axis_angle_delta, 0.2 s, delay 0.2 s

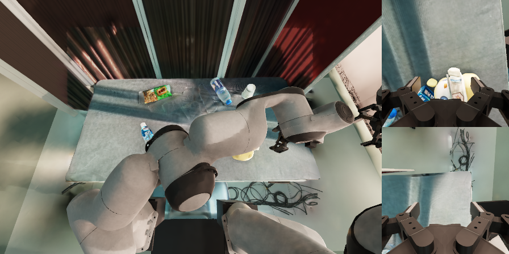R 337 -637 319, -1 -3 -100, -100 -2 2, 85. L 358 -397 160, 8 12 -99, -96 28 -5, 85. Camera 108 -22 864, 40 3 -92, 3 -100 -2

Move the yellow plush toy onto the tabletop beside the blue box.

right rotation: -0.85 -0.06 -0.52 0.1
left position: -1.0 0.5 1.4; rotation: 0.33 0.87 -0.37 2.7; gripper: 8.5
